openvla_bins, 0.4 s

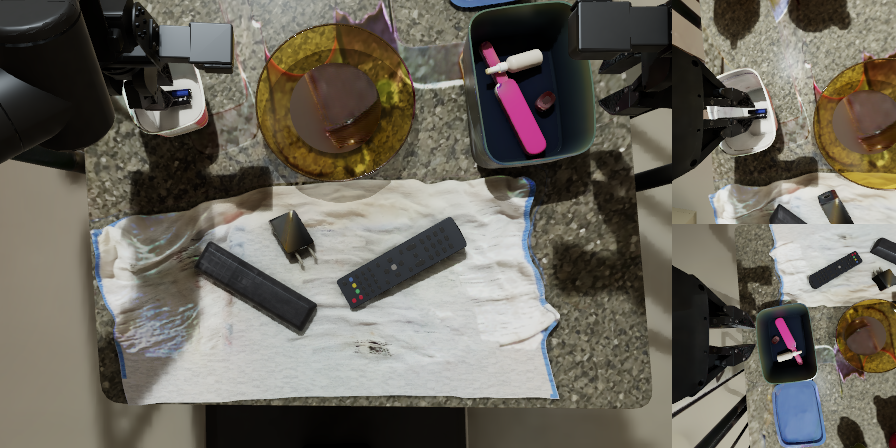R 318 -165 721, -4 5 100, 2 -100 5, 32. L -229 -176 827, 0 5 100, -1 100 -5, 18. Camera 857, 0 -4 -100

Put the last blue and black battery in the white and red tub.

128 128 128 128 128 128 77 116 126 64 128 128 128 43
